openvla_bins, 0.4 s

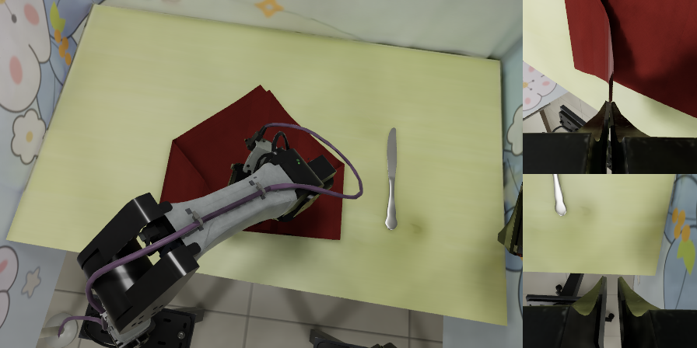R 373 92 582, 5 -9 99, 99 12 -4, 11. L -81 65 741, -57 -7 82, 78 28 56, 1. Camera 802, 0 -31 -95

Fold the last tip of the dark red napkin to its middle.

128 128 128 128 128 128 32 128 128 128 128 128 129 0
